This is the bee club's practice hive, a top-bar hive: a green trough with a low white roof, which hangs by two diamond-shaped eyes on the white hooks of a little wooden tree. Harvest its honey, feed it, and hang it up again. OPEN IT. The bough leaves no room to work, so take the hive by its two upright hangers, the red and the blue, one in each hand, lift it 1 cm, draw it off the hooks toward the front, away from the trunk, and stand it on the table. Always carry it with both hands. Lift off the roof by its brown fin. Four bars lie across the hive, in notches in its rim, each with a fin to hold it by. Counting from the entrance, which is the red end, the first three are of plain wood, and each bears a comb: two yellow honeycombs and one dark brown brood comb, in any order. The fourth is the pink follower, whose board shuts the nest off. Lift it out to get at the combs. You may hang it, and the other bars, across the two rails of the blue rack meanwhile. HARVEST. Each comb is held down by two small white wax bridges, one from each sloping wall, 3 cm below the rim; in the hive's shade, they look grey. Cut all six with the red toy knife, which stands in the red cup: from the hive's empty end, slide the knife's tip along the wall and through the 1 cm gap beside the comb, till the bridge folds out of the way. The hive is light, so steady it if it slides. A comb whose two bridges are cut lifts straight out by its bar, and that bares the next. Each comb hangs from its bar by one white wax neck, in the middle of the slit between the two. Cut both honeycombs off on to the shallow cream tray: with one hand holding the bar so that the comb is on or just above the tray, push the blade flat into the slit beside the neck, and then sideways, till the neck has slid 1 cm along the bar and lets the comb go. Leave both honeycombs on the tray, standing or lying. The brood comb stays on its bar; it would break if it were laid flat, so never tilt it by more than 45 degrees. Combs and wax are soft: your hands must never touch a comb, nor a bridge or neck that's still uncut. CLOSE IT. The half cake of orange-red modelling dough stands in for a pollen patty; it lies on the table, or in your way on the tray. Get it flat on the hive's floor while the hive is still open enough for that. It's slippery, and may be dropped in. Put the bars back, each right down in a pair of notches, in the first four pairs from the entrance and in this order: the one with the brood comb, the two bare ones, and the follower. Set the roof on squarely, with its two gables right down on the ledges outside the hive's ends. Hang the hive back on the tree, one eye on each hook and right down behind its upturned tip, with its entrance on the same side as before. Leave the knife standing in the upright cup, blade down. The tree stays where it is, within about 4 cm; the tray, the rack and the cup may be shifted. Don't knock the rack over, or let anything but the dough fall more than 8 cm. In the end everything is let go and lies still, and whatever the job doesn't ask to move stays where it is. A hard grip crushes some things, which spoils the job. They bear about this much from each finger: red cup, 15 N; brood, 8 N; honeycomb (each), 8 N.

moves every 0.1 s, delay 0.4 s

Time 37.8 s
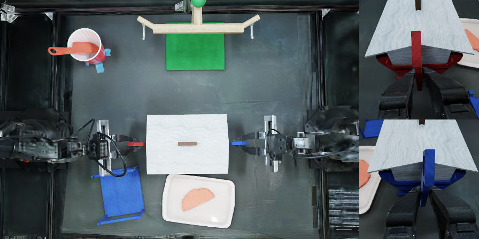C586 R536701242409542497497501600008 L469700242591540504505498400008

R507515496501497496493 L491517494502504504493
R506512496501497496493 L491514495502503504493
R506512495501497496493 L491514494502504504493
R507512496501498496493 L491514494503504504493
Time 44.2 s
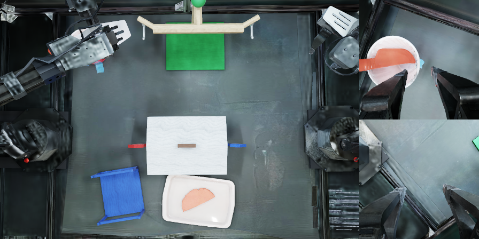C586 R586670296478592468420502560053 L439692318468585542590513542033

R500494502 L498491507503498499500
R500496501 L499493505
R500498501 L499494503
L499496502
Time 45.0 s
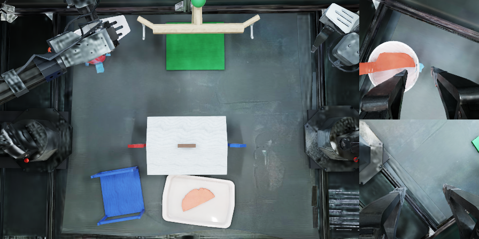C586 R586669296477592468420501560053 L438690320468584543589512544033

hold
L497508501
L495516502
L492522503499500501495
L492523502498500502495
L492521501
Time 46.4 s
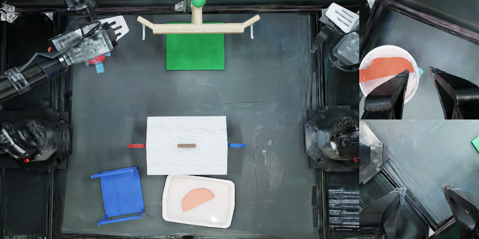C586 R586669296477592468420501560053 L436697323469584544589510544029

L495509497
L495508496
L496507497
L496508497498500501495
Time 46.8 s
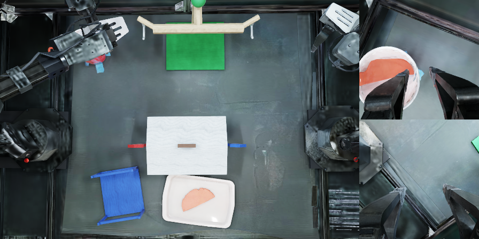C586 R586669296477592468420501560053 L436699323469584544589510544029

L497506498499500501495
L498504499499500501493
L499502499499500500493
L500500499500500500493
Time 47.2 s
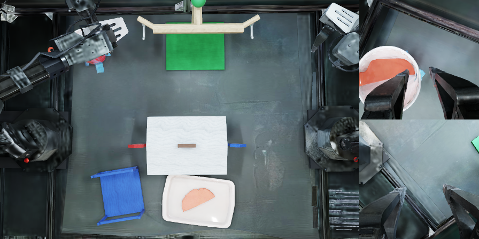C586 R586669296477592468420501560053 L435700323468584544589510544028

L500500499500500500493
L500500500500500500494
hold
hold
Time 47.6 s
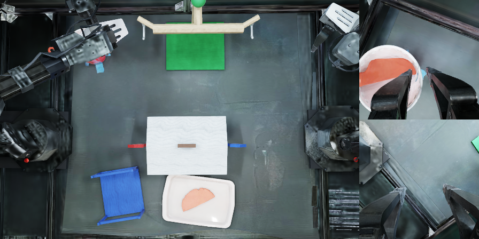C586 R586669296477592468420501560053 L435701322468584543589511544017

hold
hold
hold
hold
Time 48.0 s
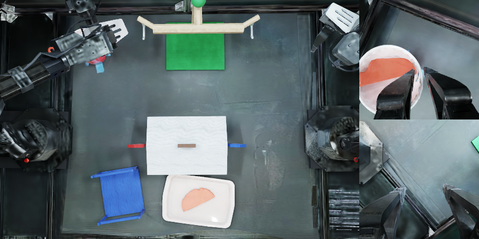C586 R586669296477592468420501560053 L435702322468584543589511544012

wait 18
R500500500500500500460
R500500500500500500460
R500500499500500500469
R500500500500500500488
hold
hold
hold
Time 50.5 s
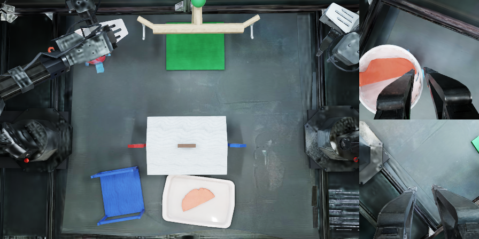C586 R586669296477592468420501560015 L435702322468584543589511544012

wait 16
L500500499500500500495
L500500500500500500495
hold
hold
hold
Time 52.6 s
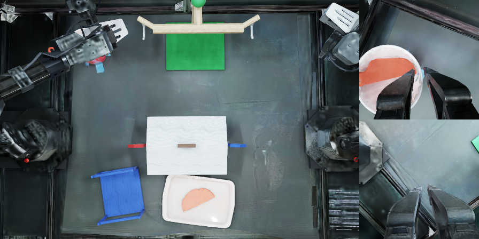C586 R586669296477592468420501560006 L435702322468584543589511544008

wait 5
R500500499500500500509
R500500500500500500509
R500500500500500500506
hold
hold
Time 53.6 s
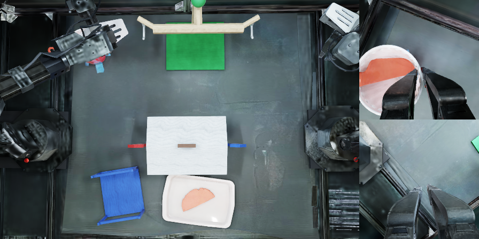C586 R586669296477592468420501560009 L435702322468584543589511544004

hold
R500500500500500500490
R500500500500500500490
hold
hold
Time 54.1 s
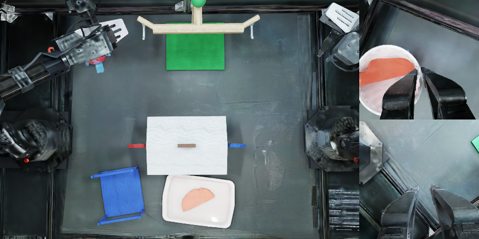C586 R586669296477592468420501560015 L435702322468584543589511544004

R500500500500500500505
R500500500500500500505
R500500500500500500505
hold
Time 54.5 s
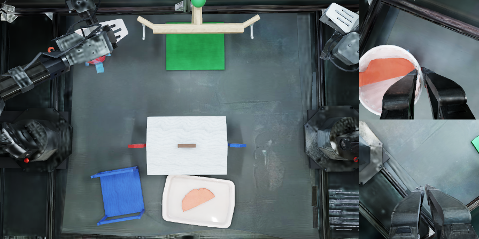C586 R586669296477592468420501560001 L435702322468584543589511544004

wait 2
L500500500500500500510
L500500500500500500510
L500500500500500500506
hold
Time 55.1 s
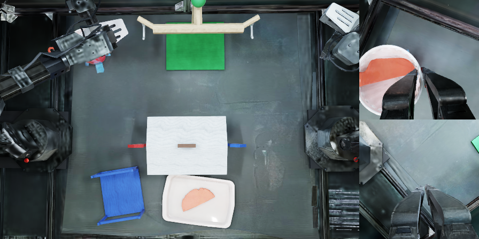C586 R586669296477592468420501560001 L435702322468584543589511544004

hold
hold
L500500500500500500492
L500500500500500500492
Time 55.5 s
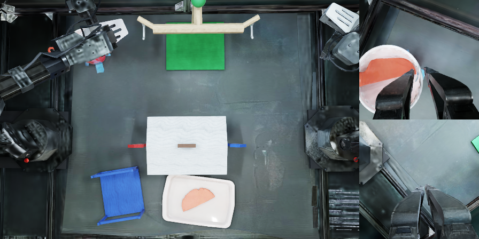C586 R586669296477592468420501560001 L435702322468584543589511544013

hold
hold
hold
hold
hold
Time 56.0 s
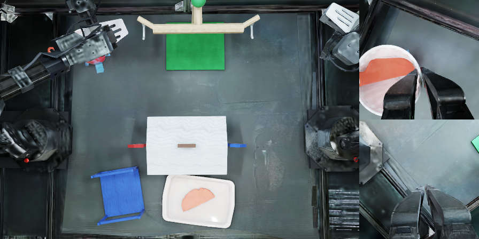C586 R586669296477592468420501560001 L435702322468584543589511544002

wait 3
R500500500500500500540 L500496500
R500500500500500500540 L500492500
R500500500500500500539 L500490500
R500500500500500500520 L500489499
R500500499500500500508 L500488499
L500488499
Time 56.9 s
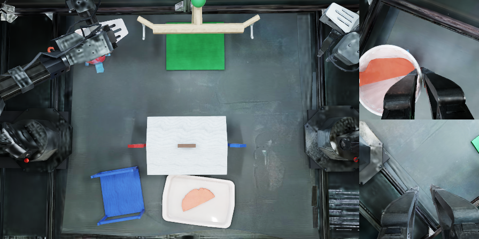C586 R586669296477592468420501560034 L435701322467584543589512545002

L501490500
L500493500
L500495499
L500496500
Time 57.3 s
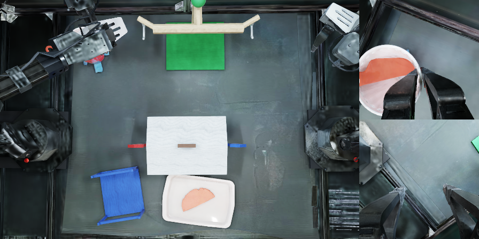C586 R586669296477592468420501560053 L435698322467584543589512545002

L500496500
L500496500
L500497499
hold
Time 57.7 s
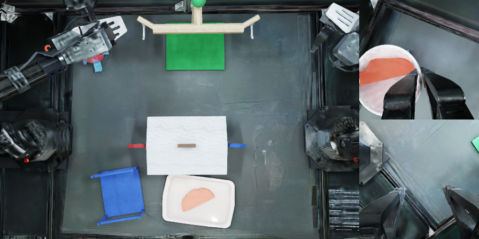C586 R586669296477592468420501560053 L435697322467584543589512545002

hold
hold
hold
L508499491500507500500
L515500481500513500500
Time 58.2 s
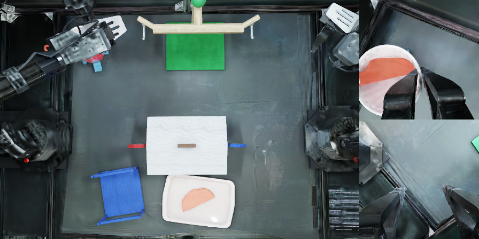C586 R586669296477592468420501560053 L435697322468584543589511545002

L520501472500518500500
L520503467499520501500
L519503467500521502500
L518504468500521502500
L518505468500521501500
L518505468499520501500
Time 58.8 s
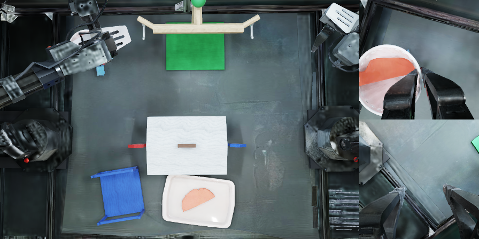C586 R586669296477592468420501560053 L441695315477585548595510528002

L518504468500520502500
L518505468500520502500
L519505470500521502500
L519505471500521502500
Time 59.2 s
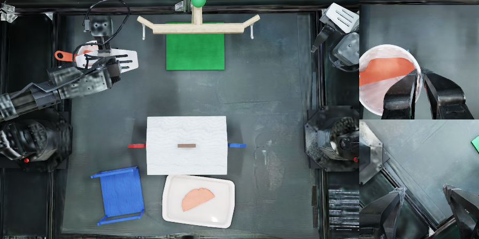C586 R586669296477592468420501560053 L448695306488584553599510507002

L519506472500520502500
L520506473500520502500
L522505475500520501500
L522506476500520501500
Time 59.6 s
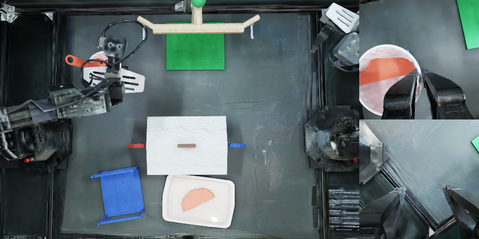C586 R586669296477592468420501560053 L457694294503584554597510479002

L524505477500520501500
L526506478500520502500
L529506481500520502500
L532505482499520501500
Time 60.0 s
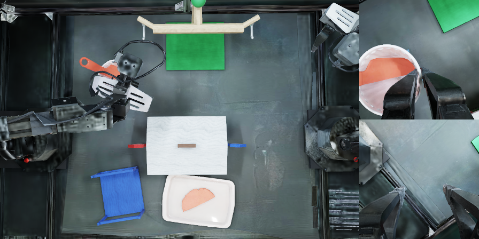C586 R586669296477592468420501560053 L464694287514584553591510459002

L534504485499520500500
L536504486499520500500
L537504487499520500500
L538504488499519500500
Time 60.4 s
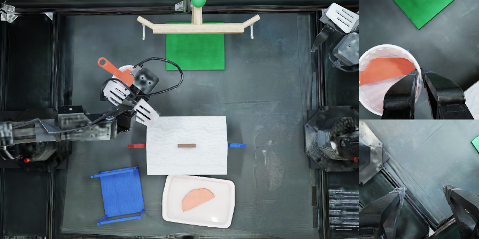C586 R586669296477592468420501560053 L475695280527584547576512436002

L538504489499519499500
L538504490499519499500
L538503490499519499500
L537503493499518499500
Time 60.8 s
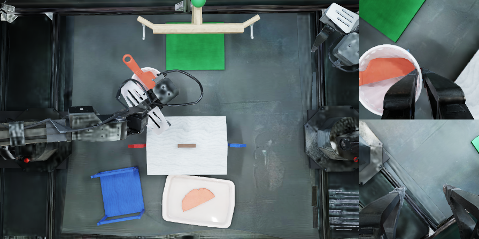C586 R586669296477592468420501560053 L487695276537584539557512419002

L537503494498518499500
L537503494498517499500
L537502495498517499500
L537501496498517499500
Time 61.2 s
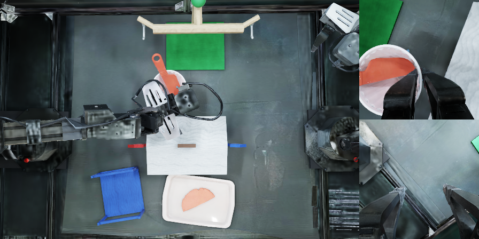C586 R586669296477592468420501560053 L498695273545584530537513408002

L538501496498517498500
L537502496498517499500
L537502497498517499500
L537501498498517499500
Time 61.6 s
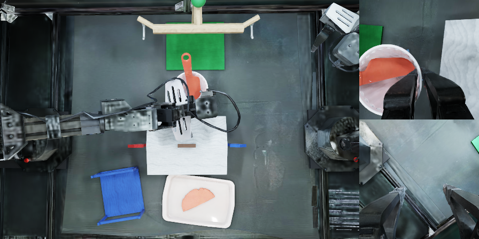C586 R586669296477592468420501560053 L512695270551584517510513401002

L538500498497517499500
L538500499497517499500
L538500500497517499500
L538500500498517498500
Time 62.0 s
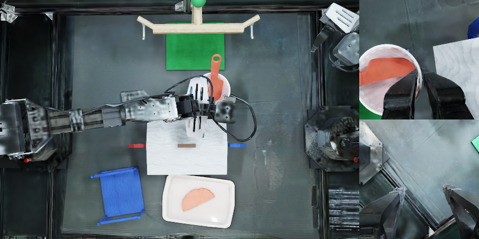C586 R586669296477592468420501560053 L523696269554584506488514402002

L537499500498516498500
L533497500498514499500
L526497500498511499500
L521498501498509498500
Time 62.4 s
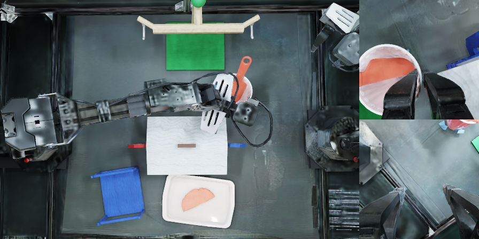C586 R586669296477592468420501560053 L536697269553585492465513407002

L518498502498507498500
L514499501498506499500
L512498502498504498500
L510497501498503498500
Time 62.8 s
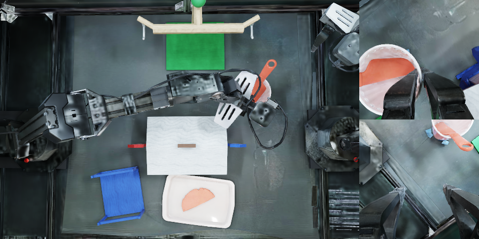C586 R586669296477592468420501560053 L547698269550585482448513416002

L507499501
L505500502
L504501502
L503500502499500498500
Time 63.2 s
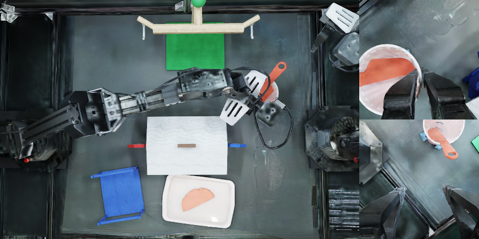C586 R586669296477592468420501560053 L551700269548585478442512419002

L502498502
L502497501
L502498502
L502498501
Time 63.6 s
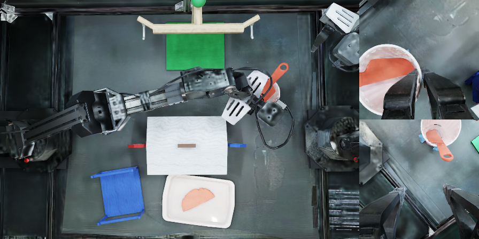C586 R586669296477592468420501560053 L552701269548585477441512420002

L501497501
L501498501
L501498500
L501498500
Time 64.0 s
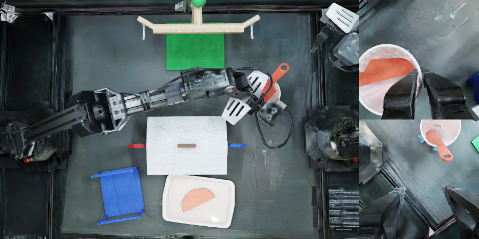C586 R586669296477592468420501560053 L552701269549584477441512420002

hold
hold
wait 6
L500499500500500500525
L500500500500500500525
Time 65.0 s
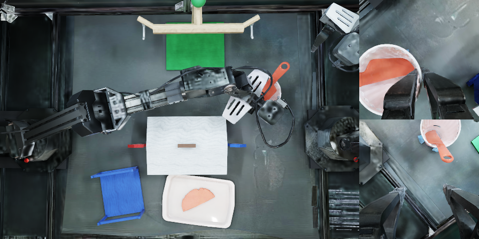C586 R586669296477592468420501560053 L552701269549584477441512420002

L500501499500500500514
hold
hold
hold
hold
